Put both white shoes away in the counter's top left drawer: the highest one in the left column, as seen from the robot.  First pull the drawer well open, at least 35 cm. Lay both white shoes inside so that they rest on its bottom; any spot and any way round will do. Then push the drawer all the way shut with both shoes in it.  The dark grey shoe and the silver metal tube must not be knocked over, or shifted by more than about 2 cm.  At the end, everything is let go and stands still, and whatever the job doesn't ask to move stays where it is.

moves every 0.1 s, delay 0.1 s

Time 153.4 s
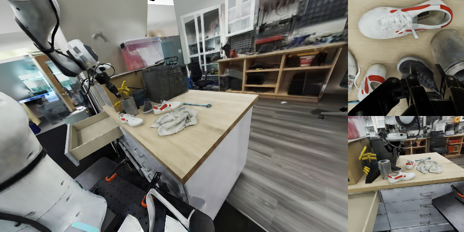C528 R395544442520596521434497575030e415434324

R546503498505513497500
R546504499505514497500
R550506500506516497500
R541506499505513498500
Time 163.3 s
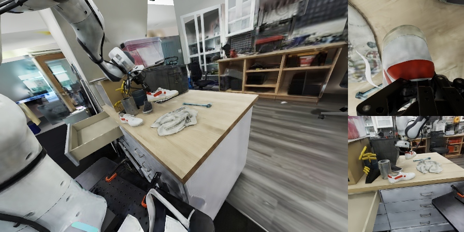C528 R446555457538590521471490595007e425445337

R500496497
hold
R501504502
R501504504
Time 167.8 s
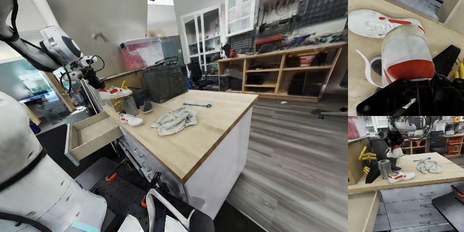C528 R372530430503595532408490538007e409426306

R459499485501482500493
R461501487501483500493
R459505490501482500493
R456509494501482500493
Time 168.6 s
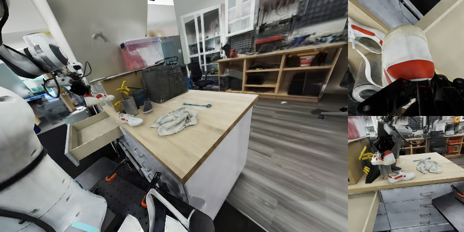C528 R346534425491594532401490503007e406428311

R467513513502487500493
R468515516502487500493
R467517519503487500493
R463520522503485500493
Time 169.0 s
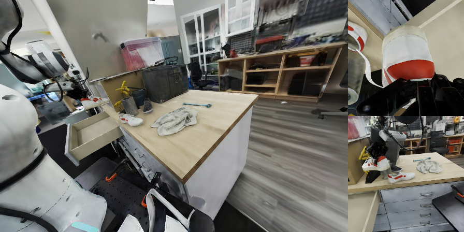C528 R337539428487594532401490489007e406432319

R469517518503488501493
R469520521502488501493
R470522524503488501493
R467525528504487500493
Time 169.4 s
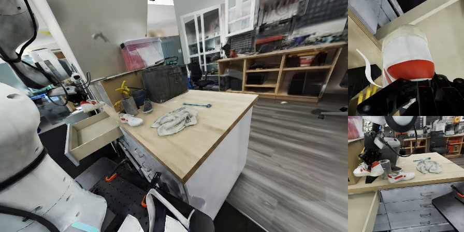C528 R327545432482593531403489477007e405437328

R473520524504490500493
R472523525504490501493
R472525526504490501493
R469528528504488501493e483534530
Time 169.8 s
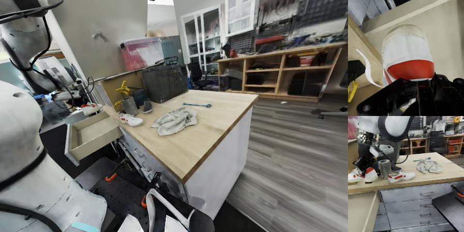C528 R319552437478592531406489467007e403445337

R475523524504491500493e484528524
R474526524503491500493
R473528524503491500493
R472532526504490501493
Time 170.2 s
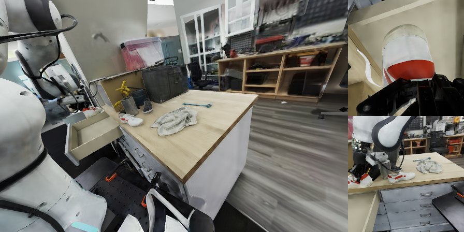C528 R312560442474592530410488458007e400453344

R478526522504492500493
R480531522504493500493
R481535521504493500493
R479539522504493500493
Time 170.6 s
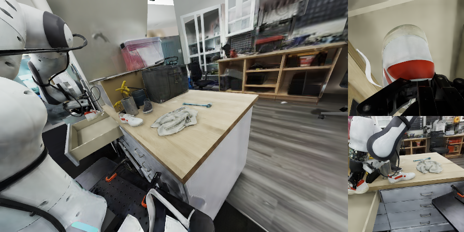C528 R307569446471591529414488451007e397462350

R483532518503494500493
R485535517503496500493
R487538516503497500493
R488543516504497500493
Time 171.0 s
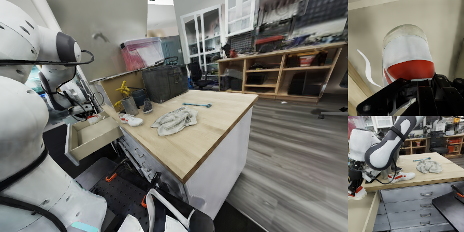C528 R303579449470591528416488447007e394472354

R490535513504497500493
R491537513503498500493
R492539512503498500493
R492543513503498499493
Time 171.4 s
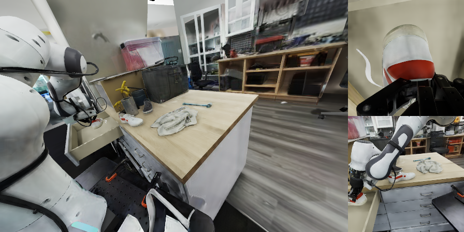C528 R301591451469591527417487446007e392482357

R492533511503498499493
R492536510503499499493
R493538510504499500493
R494537509504499500493
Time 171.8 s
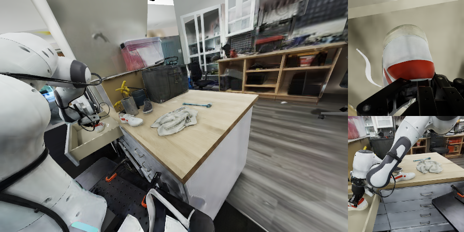C528 R300602452469591527417487445007e389492358

R495542508504499500493
R496543507503499499493
R496541507503499499493
R496536507504499499493
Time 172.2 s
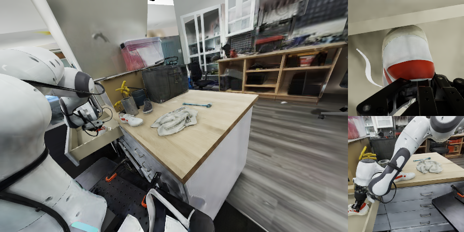C528 R300614452468591527417487445007e387501359

R496529507504499500493
R496523507504499500493
R496518507503499499493
R496513506503499499493e488517494
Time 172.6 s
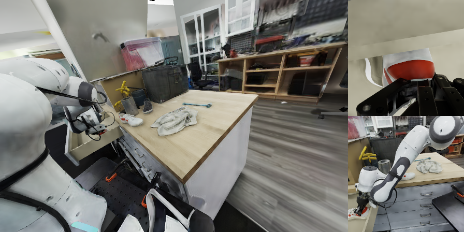C528 R300623453468591527418488445007e385510358

R496511505503499499493
R496510504
R497511502
R497514501
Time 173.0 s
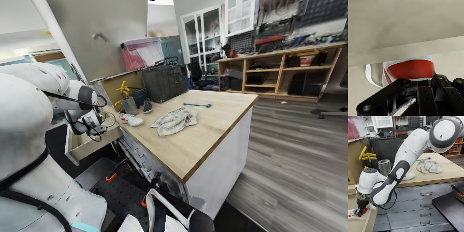C528 R299625454468590529418489444007e384512357

R498513500
R498512500
R499510499
R499509499
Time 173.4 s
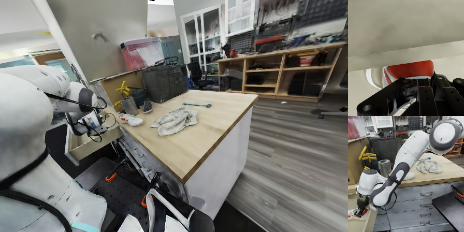C528 R299626454468590529418489444006e383514357

R499508499
R499507499
R499507498
R499505498
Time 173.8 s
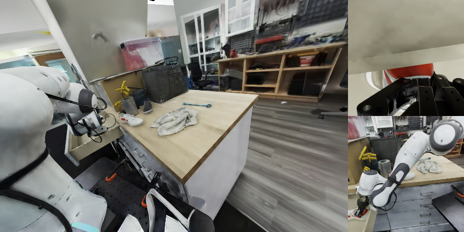C528 R299627454468590529418489444006e383515356

R499504498
R499505498
R499505498
R499505498500500500523
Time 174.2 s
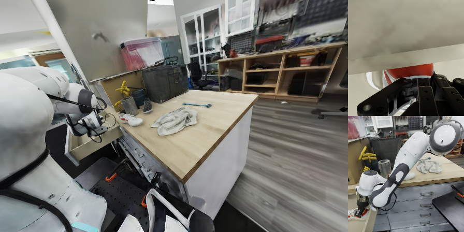C528 R299627455469590530418490444006e382515356

R500505497500500500523
R500505497500500500522
R501505497499500500514
R502503499499500500505
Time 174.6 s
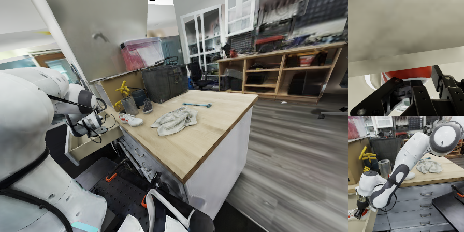C528 R298628454468590530418490444029e382516356

R503501499
R503501499
R503501499
R503501499
R503501499
R503501499
R503501499
R505495497
R506489494
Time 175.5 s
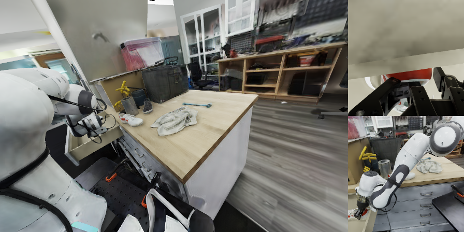C528 R298628455468590530418489444029e382515356

R509479491
R512470487
R515453483
R516439479
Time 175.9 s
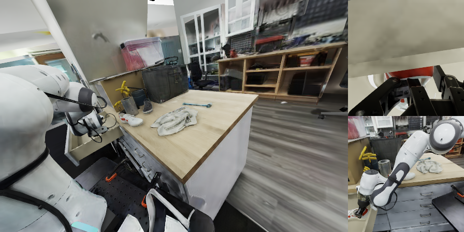C528 R301625454468590529418489444029e384510357

R520424474
R524415469500501498500
R522433470500501497500
R526433466499507496500
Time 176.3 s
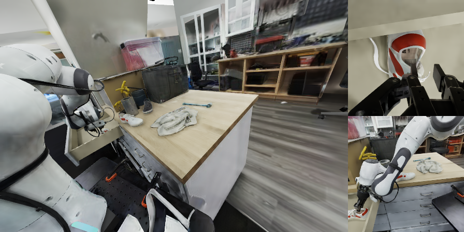C528 R304606452467590529418488444029e389492358

R528432463498512496500
R528431462497518495500
R529428463497523494500
R528430464496526493500
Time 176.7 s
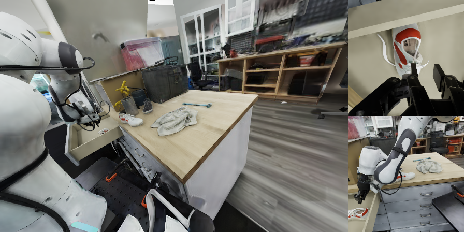C528 R310591446473591531411488456029e390473353

R527433464495528493500
R526436465495529494500
R525438466495529495500e492440449
R525440467495529496500
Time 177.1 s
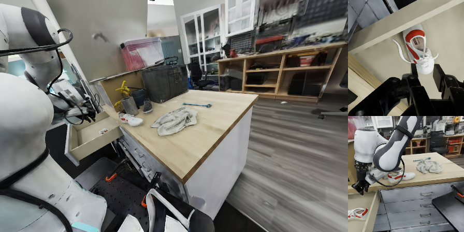C528 R316576440487594530402492482029e388457343

R524441468495529496500
R523443469495529497500
R523446471496529498500
R523450474496529498500
